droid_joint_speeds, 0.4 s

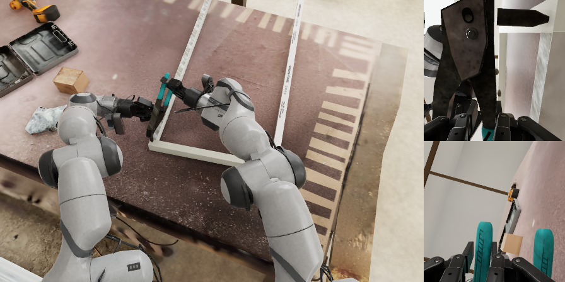R joints 26 66 1 -62 130 128 -69, 777 274 175, 45 89 3, 23 -9 -97, 27. L joints 24 75 5 -55 -77 74 -137, 687 282 100, 7 -100 -6, 0 6 -100, 28. Camera -115 -31 1220, 53 7 -85, 14 -99 0

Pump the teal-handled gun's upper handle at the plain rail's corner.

[0.00, -0.13, 0.01, -0.15, 0.05, -0.04, -0.20, 0.68, 0.01, 0.02, -0.01, 0.03, 0.01, 0.00, -0.01, 1.00]
